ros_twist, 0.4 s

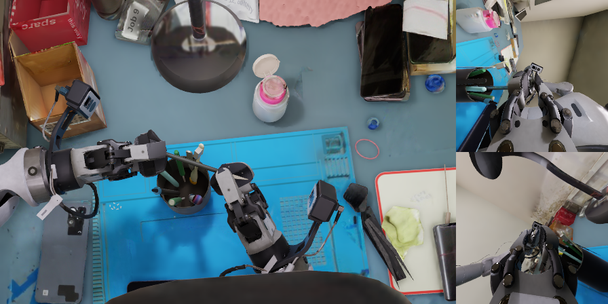R 347 -1 218, 83 45 34, 45 -17 -88, 21. L 380 89 220, 18 -98 0, -4 0 100, 6. Camera 189 1 1022, 23 -1 -97, -4 -100 0

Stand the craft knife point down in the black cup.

right_twist: {linear: {x: -0.012, y: -0.038, z: -0.001}, angular: {x: -0.01, y: 0.00, z: 0.00}}
right_gripper: {position: 0.023}
left_twist: {linear: {x: 0.000, y: 0.000, z: 0.000}, angular: {x: 0.00, y: 0.00, z: 0.00}}
left_gripper: {position: 0.000}
